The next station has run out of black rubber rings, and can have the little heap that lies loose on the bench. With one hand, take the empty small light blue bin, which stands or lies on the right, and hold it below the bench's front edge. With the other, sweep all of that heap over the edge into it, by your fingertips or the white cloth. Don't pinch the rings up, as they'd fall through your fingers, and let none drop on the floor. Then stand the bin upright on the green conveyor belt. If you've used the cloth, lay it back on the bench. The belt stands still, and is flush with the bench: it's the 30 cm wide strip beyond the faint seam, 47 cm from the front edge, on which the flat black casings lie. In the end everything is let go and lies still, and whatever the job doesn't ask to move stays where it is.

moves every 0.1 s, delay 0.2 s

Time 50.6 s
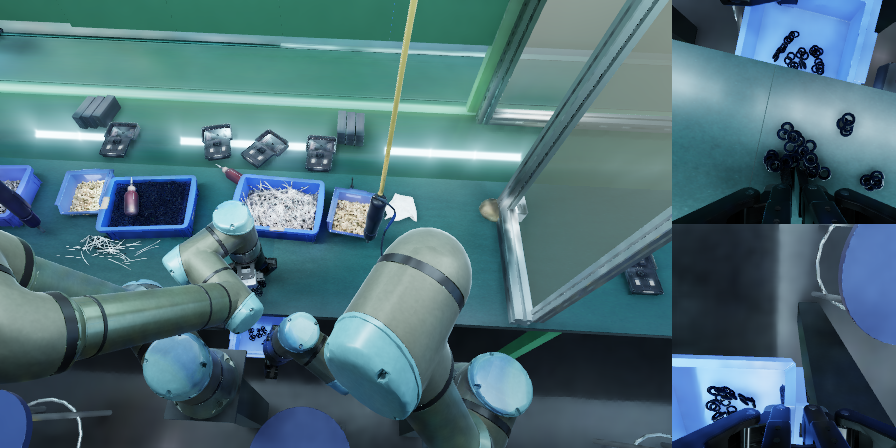C559 R455769308466594505495503400007 L447751353500600500401500484006

L503500483
L503500483
L502501484
L502501484
L502501484
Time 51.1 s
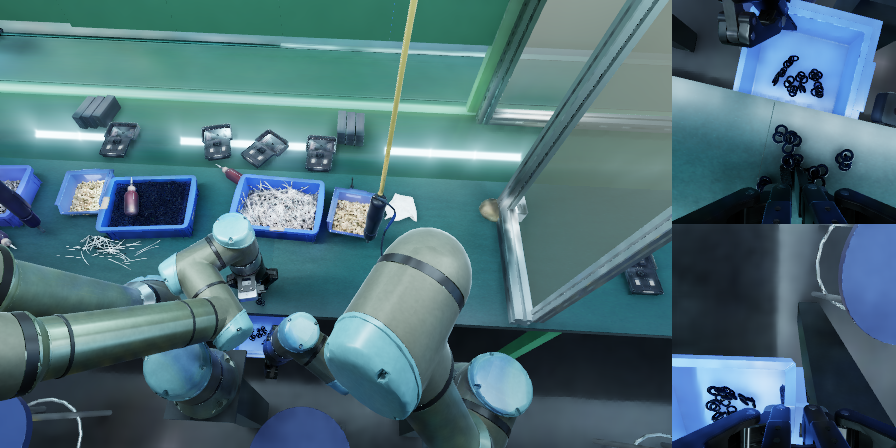C559 R455769308466594505495503400007 L448751346500600500401500484006

L503500483
L503500484
L502501484
L502501485
L502501486
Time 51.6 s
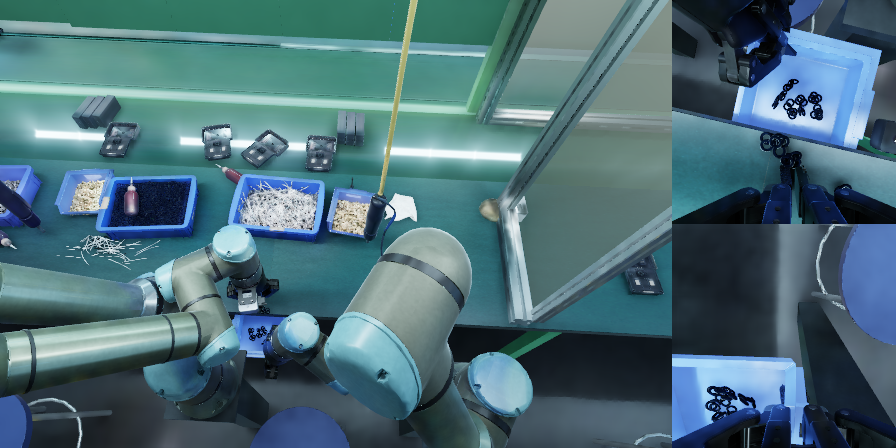C559 R455769308466594505495503400007 L449751338500600500401500484006

L502500488
L501501489
L501500492
L500501495
L500500497
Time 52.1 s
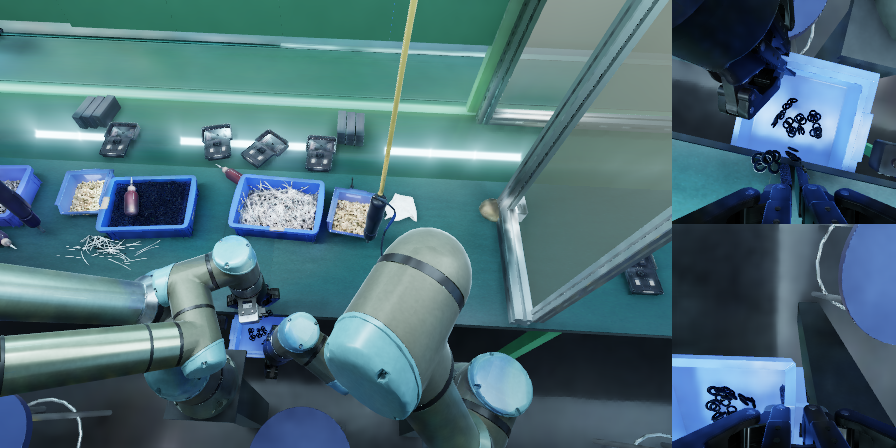C559 R455769308466594505495503400007 L450751333500600500401500484006

L499496501
L498491505
L498487510
L498486510
L498487509
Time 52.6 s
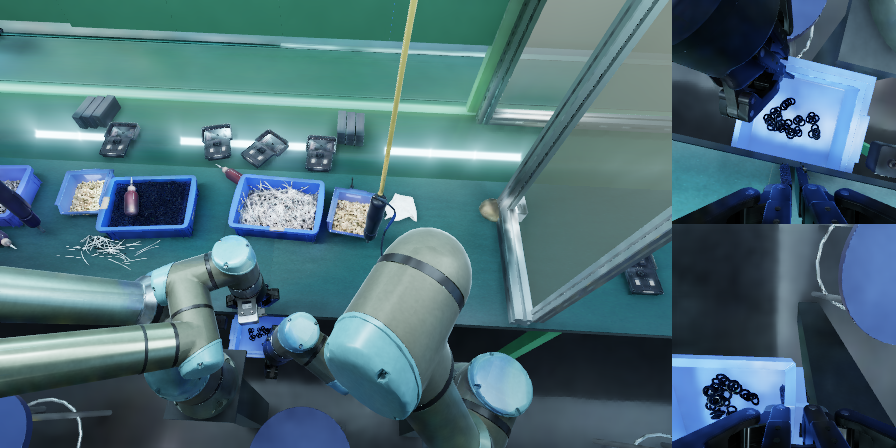C559 R455769308466594505495503400007 L450749334500600500401500484006

L498492505
L499497502
hold
hold
L500499504
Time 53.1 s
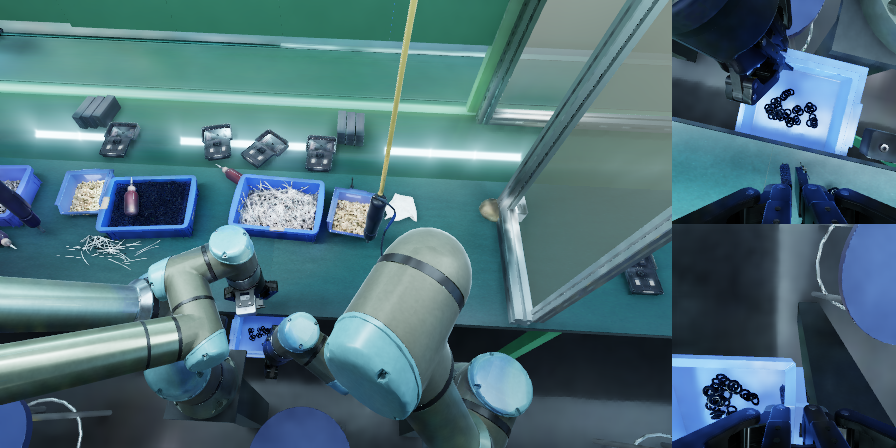C559 R455769308466594505495503400007 L449745336500600500401500484006

L498496514500498500500
L494494530500495500500
L488495544500493500500
L480499554500491500500
L473504558500491500500
L467509556500492500500
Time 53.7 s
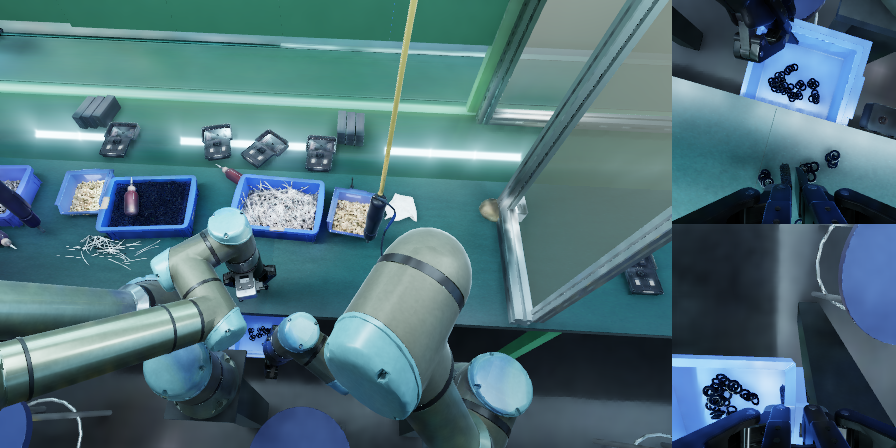C559 R455769308466594505495503400007 L446744350500600500403500476006

L467511547500494500500
L475509530500496500500
L488505514
L497501503
hold
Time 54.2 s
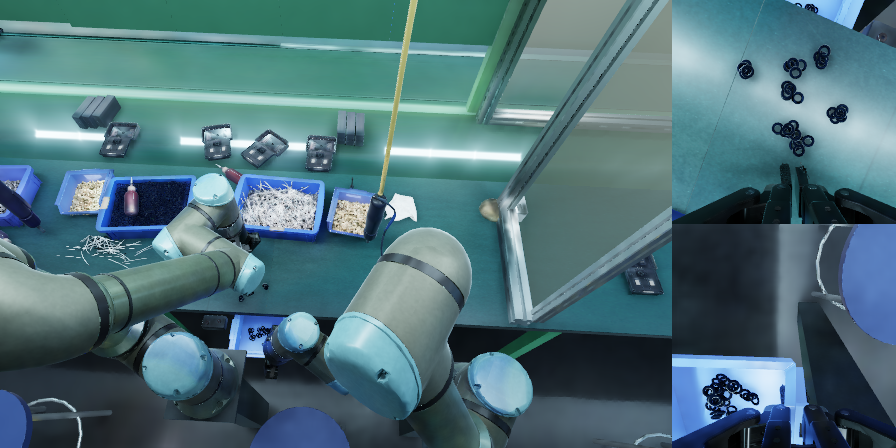C559 R455769308466594505495503400007 L434747369500600500405500467006

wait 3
L500506499500498500500
L500512497500496500500
L499517495500494500500
L502511490500496500500
L504505487
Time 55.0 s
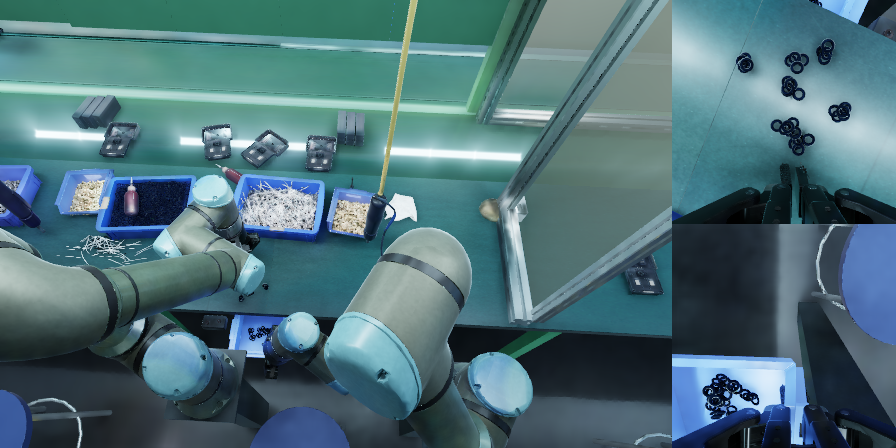C559 R455769308466594505495503400007 L434750368500600500407500464006

L507500484
L506500484
L506500484
L506501485
L506501484
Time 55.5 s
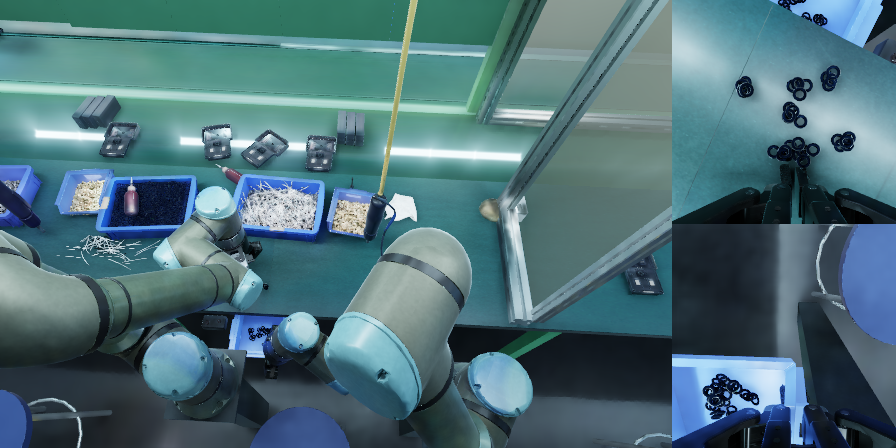C559 R455769308466594505495503400007 L437751362500600500407500462006

L506501484
L506500484
L506500485
L506500485499500500500
L506501484
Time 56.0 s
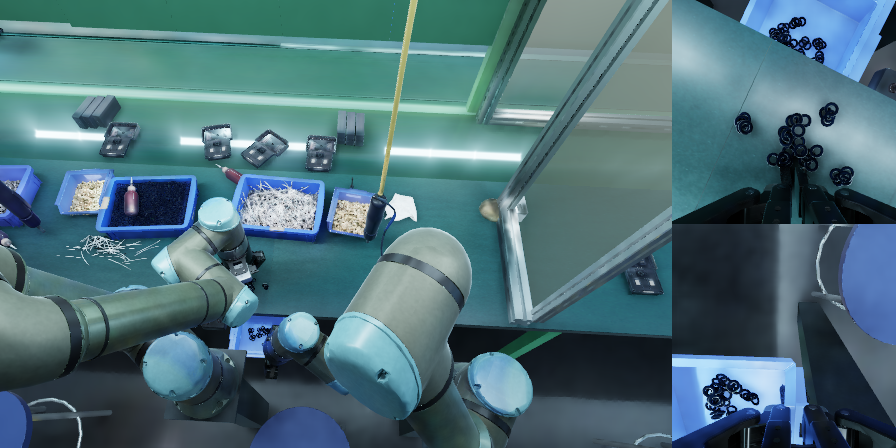C559 R455769308466594505495503400007 L440751355500600500407500462006

L507501484
L507501484
L506500484
L505500484
L506501484
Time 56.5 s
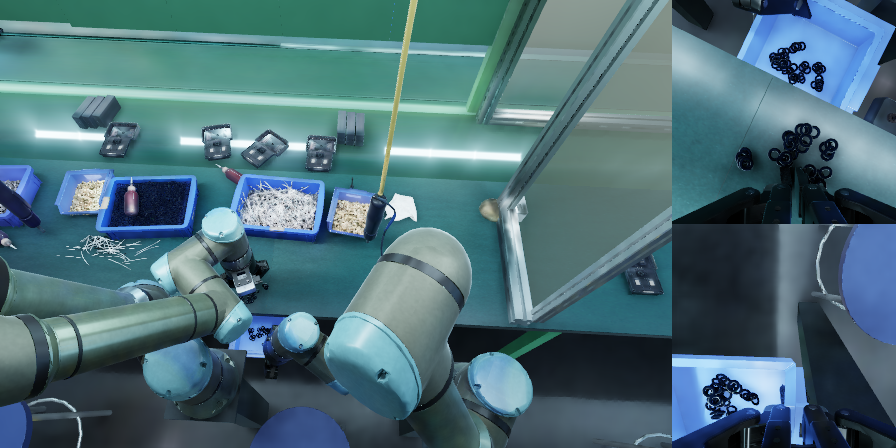C559 R455769308466594505495503400007 L443751348500600499407500462006

L506501485
L506501485
L506500485
L506501484499500501500
L506501484
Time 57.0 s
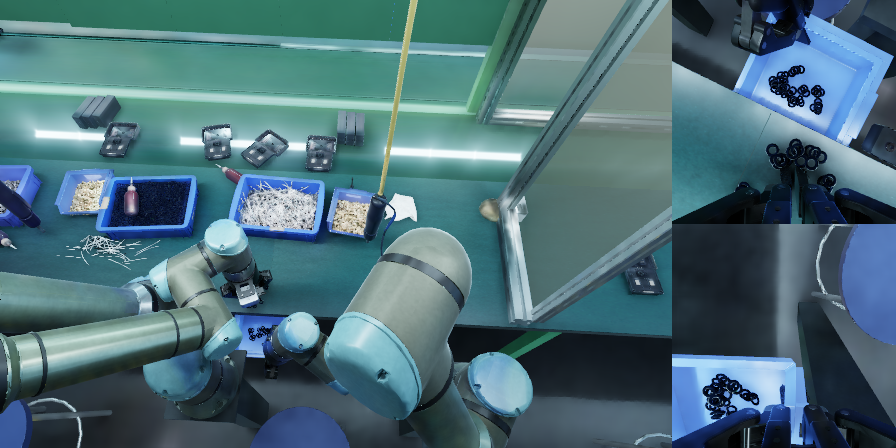C559 R455769308466594505495503400007 L445751341500600499407500462006

L505501485
L505500486
L504500490
L503501491
L503501491
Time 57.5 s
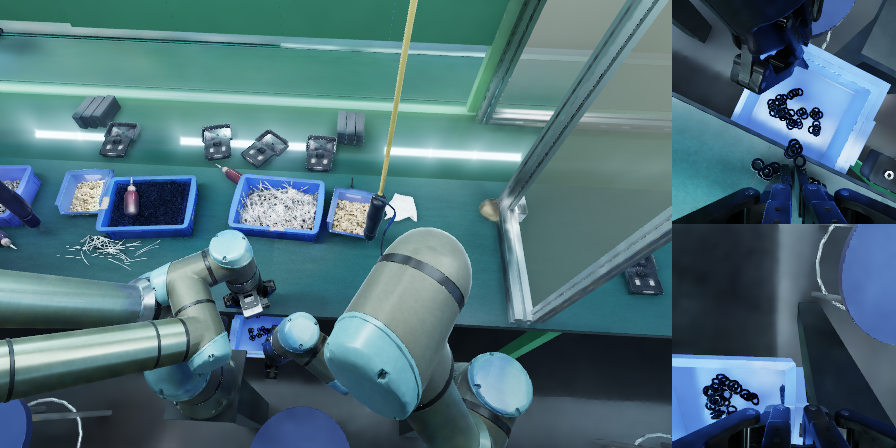C559 R455769308466594505495503400007 L448751335500600499407499462006

L503501490
L503501493
L499496499
L497491505
L496486509
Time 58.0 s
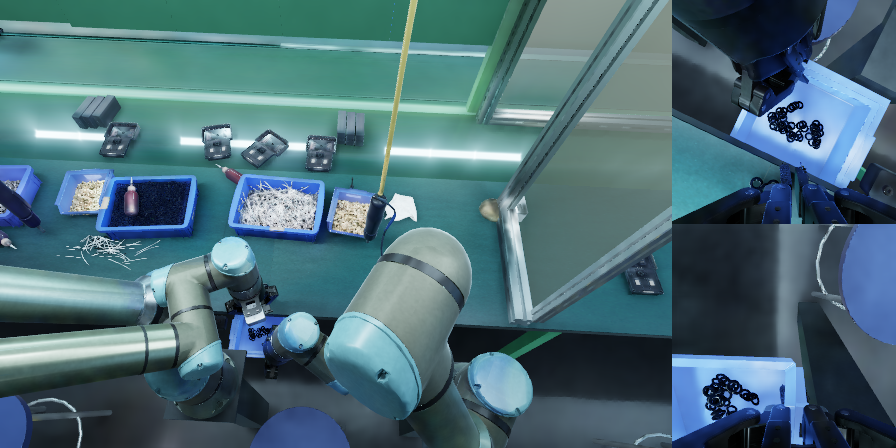C559 R455769308466594505495503400007 L449751332500600499407499462006

L496487509501500500500
L496488508
L497492505
L499497502
hold
